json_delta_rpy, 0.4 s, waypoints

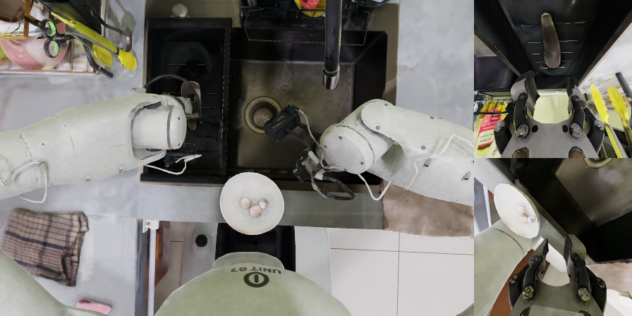R 279 -94 315, -23 26 -94, 63 -69 -34, 30. L 430 184 270, 33 1 -94, 2 100 2, 56. Camera 295 7 1075, 0 6 -100, 3 -100 -6

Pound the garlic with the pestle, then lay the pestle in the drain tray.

{"done": true}
